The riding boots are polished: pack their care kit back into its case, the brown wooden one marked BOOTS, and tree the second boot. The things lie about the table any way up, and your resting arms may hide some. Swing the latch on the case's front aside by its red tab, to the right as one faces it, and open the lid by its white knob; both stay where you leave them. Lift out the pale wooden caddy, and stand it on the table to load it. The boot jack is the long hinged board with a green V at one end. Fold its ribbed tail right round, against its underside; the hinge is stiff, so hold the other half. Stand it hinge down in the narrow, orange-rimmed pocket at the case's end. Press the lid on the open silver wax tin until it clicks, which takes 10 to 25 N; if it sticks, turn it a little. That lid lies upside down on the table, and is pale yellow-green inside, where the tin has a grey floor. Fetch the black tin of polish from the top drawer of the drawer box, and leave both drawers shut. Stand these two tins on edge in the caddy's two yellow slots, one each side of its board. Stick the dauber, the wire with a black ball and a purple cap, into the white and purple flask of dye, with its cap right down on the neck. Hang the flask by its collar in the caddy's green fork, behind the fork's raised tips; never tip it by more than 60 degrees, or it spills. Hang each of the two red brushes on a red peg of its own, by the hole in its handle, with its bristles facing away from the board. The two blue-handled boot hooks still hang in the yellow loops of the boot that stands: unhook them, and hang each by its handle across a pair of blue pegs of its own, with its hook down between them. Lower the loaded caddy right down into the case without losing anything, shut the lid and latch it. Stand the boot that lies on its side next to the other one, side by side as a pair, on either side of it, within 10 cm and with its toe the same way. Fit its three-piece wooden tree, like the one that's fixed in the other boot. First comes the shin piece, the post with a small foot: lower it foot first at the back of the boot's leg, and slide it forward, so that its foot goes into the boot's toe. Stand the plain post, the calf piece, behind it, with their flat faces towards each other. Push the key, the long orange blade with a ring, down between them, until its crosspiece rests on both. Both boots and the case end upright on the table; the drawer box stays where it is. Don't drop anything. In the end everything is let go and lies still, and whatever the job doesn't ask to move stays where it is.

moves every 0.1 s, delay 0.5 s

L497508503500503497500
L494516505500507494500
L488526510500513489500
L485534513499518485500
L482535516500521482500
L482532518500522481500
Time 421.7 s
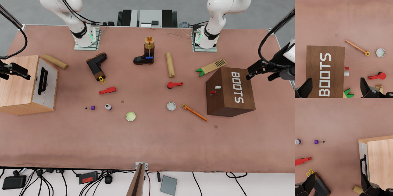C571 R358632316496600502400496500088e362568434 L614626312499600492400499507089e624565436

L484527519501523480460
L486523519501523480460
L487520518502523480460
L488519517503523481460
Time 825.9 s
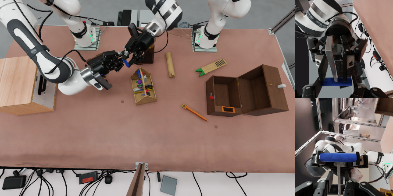C571 R475634353587482546523597495027e352587404 L471634338437511423523597495058e600570434

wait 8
L501500501500500500520
L501500501500500500520
L501501501500500500520
L501501501500500500514
R500501498
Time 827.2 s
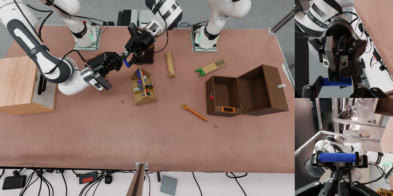C571 R475634353587482546523597495004e352587404 L471634338437511423523597495058e600570434

R500502498
R499502498 L500498500
R500501498 L500498500
hold
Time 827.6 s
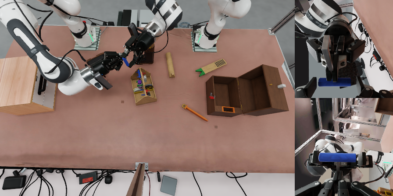C571 R475634353586482547523597494004e352587404 L471634339437511423523597495077e600570434

hold
hold
hold
hold
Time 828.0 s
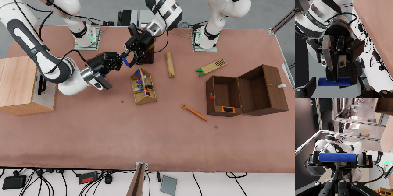C571 R475634353586482547523597495004e352587404 L471635339437512423524597495077e601570434

hold
hold
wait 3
L508498510
L516497520
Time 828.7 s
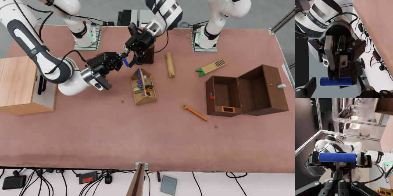C571 R475634353586482547523597495004e352588403 L471634339437511423523597495077e601570434

L525495530
L532491538
L532490537
R501491498496502501495 L536485519500494501500
R503482496493503501495 L539483499501488502500
R503479496491503501495 L533484488501487501500
R504480495487504502495 L533487476502485500500
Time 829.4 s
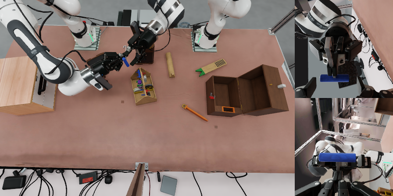C571 R475634353586482547523597495004e352588403 L474635342437512423524597496077e602569436

R504483494484506503495 L533490468503484499500
R504486493481507504495 L534491463503482499500
R502491496485506504495 L525493471502487498500
R501498496484505504495 L525494473503487498500
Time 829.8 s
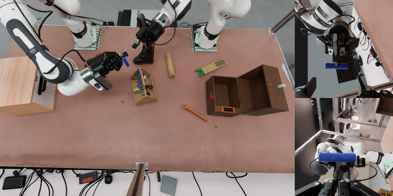C571 R475632352586482547524597493004e353587404 L484631349441512420521598498077e610565447

R500504495482505504495 L527494472504486498500
R500508493479505504495 L531493468505484498500
R500513492478505504495 L535493467506483498500
R501516492477504504495 L537495467507483498500
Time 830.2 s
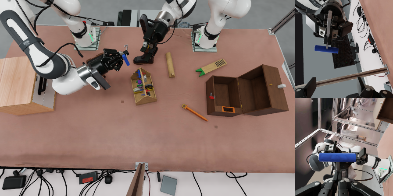C571 R477627349588487546524596483004e354585406 L493628342452514413520598505077e612564449

R502518492477504504495 L536497469507484497500
R502521492477503504495 L537499471508484497500
R501524491477502505495 L538501473508484497500
R499525491477502505495 L536502475509485497500
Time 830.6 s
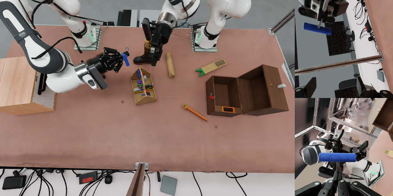C571 R478626346590496544521592467004e355583408 L504628333468518407518597513077e613564449

R498529489477501505495 L537504478510485497500
R497532488476501505495 L538506479511485498500
R497532488478501505495 L535506482510486498500
R496535488477500504495 L537508484512486498500
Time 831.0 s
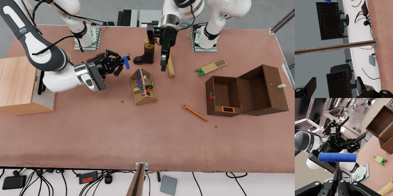C571 R478630344591504541518585451004e356582409 L515628325483525405516596522077e614564448

R496538487477499504495 L538510486513486498500
R496537488479499504495 L533509488513488498500
R496542488479498504495 L533511490513488499500
R495546487478497504495 L534513492515488499500
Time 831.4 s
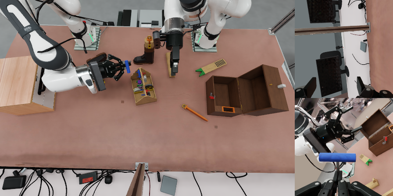C571 R479638340591516537514573433004e357582409 L530630318502535406511593535077e615564448

R495544488480497503495 L530512493514490499500
R495546488480497503495 L528513495514491500500
R495548488480496503495 L526514497515491501500
R494550488480496503495 L525515498515491501500
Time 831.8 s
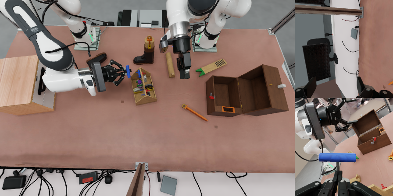C571 R478647336590527533512558420004e359583408 L542634315516546413504588547077e615564447

R494552489481495503495 L523515500516492501500
R494553489482495503495 L520515501516493502500
R494554489482495503495 L519516502516493502500
R495542491485496503495 L512511499512496502500
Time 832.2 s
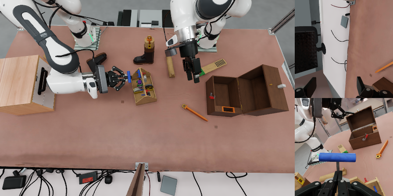C571 R477659332589536529512542410004e360585405 L554639314526558423495581559077e616564446

R495542491486496503495 L510512500513496503500
R494543491486496503495 L509514502514496504500
R494547490485496503495 L510516504515496504500
R495539492488496502495 L507512501512498503500
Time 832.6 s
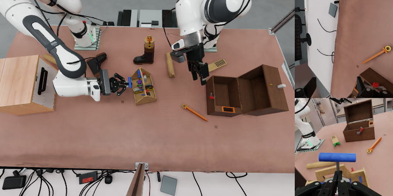C571 R476673329586543525515526405004e360589401 L563644316532569435486571569077e616564446

R498542494489496502495 L506514502514497505500
R500544494490496502495 L505516505516497507500
R501544493490496502495 L505517505516497507500
R512536497492497502495 L504519507518497510500
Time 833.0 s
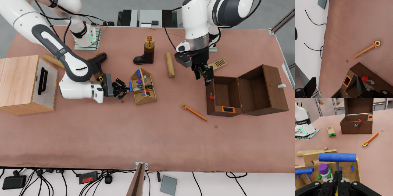C571 R475686326584549522517514403004e361593397 L568649319533578447478562576077e617564445

R520526500494498501495 L502521509520496512500
R519515500496498501495 L499516505516498509500
R519509501496498501495 L496515503515499510500
R515506500497499501495 L492515503514499512500
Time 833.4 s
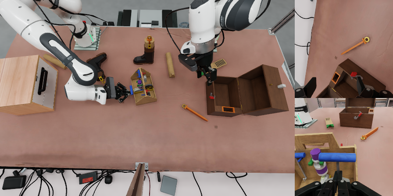C571 R475698325583552520520506402004e362598394 L573653323531586459470550581077e618564445

R512505500497499501495 L490515503514500512500
R506505500 L490514500512500511500
R501505499 L490512498510501510500
R498504498 L489510497509502510500
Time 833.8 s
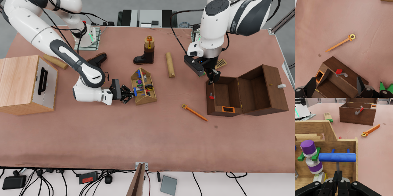C571 R481705325582554519521503402004e365603390 L576658328524594476460532586077e619564444

R496504497 L489509497508502509500
R497504498 L490507495507502507500
R497503498 L490508495506502507500
R499502500 L489508495506502507500
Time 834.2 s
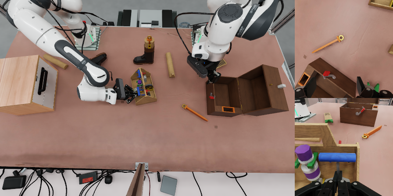C571 R485706326582554519522501402004e368604390 L575662332514598488454517587077e619564443

L490508494506503507500
L492506492504503505500
L493504491503503504500
L493503490502503503500
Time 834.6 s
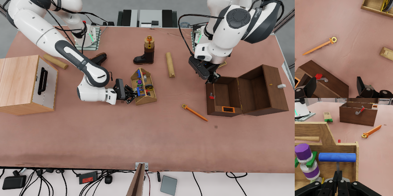C571 R485706326582554519522501402004e368604390 L574664334507600494452509587077e619564442

L493502490502504502500
L493502490502504502500
L494502491501503501500
L495502493
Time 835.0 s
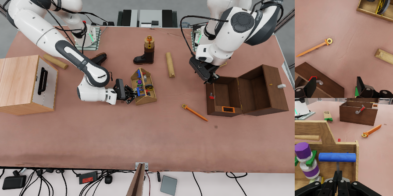C571 R485707326582555518522500402004e368605390 L573666335502600498450503587077e619565441

L497501496
L498500499
hold
L500498502
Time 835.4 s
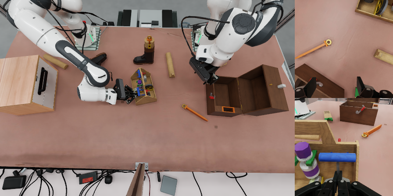C571 R485707326582555518522500402004e368605390 L573666334501600499452501588077e619565441

L501498502
L501499502
L501499502
L501499502
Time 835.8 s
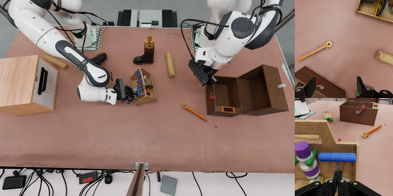C571 R485707326582555518522500402004e368605390 L571667332500600500453500588077e618565438

L501499502
L501499502
L501499502
R504501501 L501499502
R508501502 L501499502
R512502503 L501499502
R515503503 L501499502
R513503501 L501500502
R512504500 L501500502
R511505498 L501501502
R511505497
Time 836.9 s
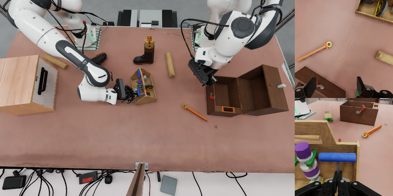C571 R485707326581555519522500403004e369605390 L571667332500600500453500588077e618565438

R510507497
R509509496
R507508496
R506506495
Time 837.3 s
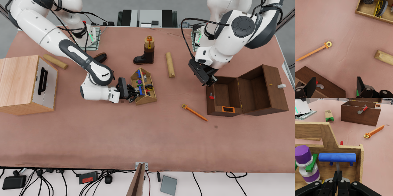C571 R488708328581556519523499403004e370605390 L572666332500600500453500588077e618565438

R505503495
R504501495
R504501496
R504501496
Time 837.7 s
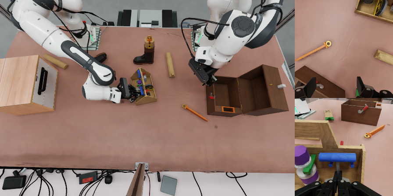C571 R490709328581555519523499403004e371606389 L572666333500600500453500588077e618565439

R504501497
R503502497
R502501498
hold
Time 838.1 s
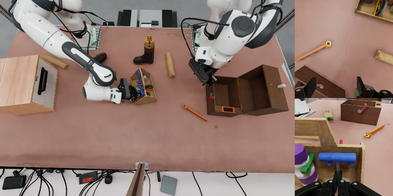C571 R490710328581555519523500403004e371607389 L572666333500600500453500588077e618565439

hold
hold
hold
hold
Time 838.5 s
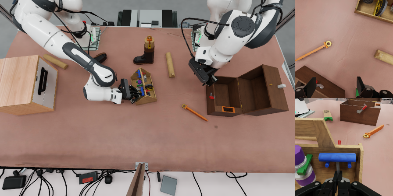C571 R491710327581555519523499403004e372608388 L572666333500600500453500588077e618565439

hold
hold
hold
R499500501500500500519
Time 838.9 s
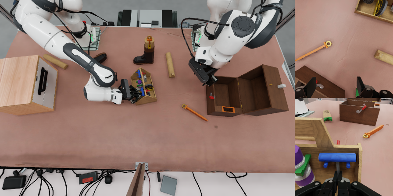C571 R491710327582555518522500403004e372608388 L572666333500600500453500588077e618565439

R499500501500500500519
R499500501500500500519
R499500501500500500508
hold
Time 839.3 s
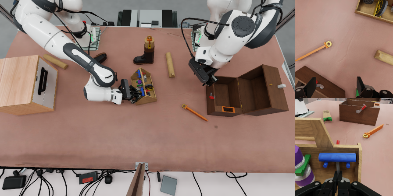C571 R491710327582555518522500402004e372608388 L572666333500600499453500588077e618565439

hold
hold
hold
hold
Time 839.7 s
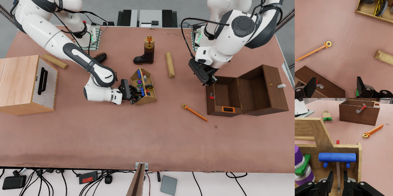C571 R491710327582555518522500402023e372608388 L572666333500600499453500588077e618565439

hold
hold
hold
hold
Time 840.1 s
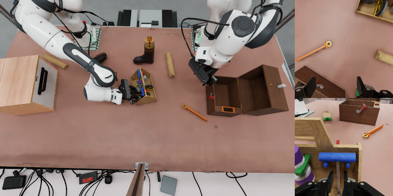C571 R491710327582555518522500402023e372608388 L572666333500600499453500588077e618565439

hold
hold
hold
hold
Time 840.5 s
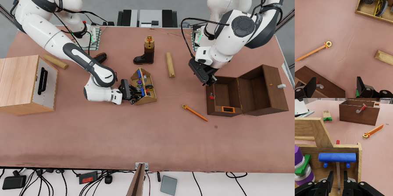C571 R491710327582555518522500402023e372608388 L572666333500600499453500588077e618565439

hold
hold
hold
hold
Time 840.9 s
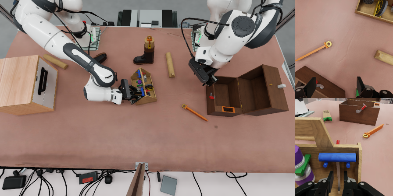C571 R491711327582555518522500402023e372608388 L572666333500600499453500588077e618565439

hold
hold
hold
hold
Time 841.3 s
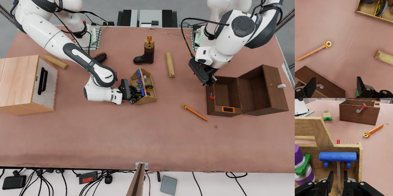C571 R491711327582555518522500402023e372608388 L572666333500600499453500588077e618565439

hold
hold
hold
hold
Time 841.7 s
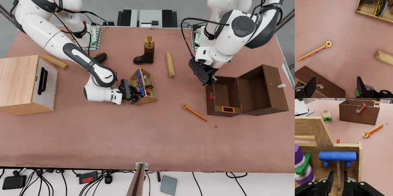C571 R491711327582555518522500402023e372608388 L572666333500600499453500588077e618565439

hold
hold
hold
hold
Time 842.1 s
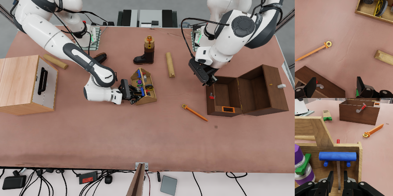C571 R491711327582555518522500402023e372608388 L572666333500600499453500588077e618565439

hold
hold
hold
hold
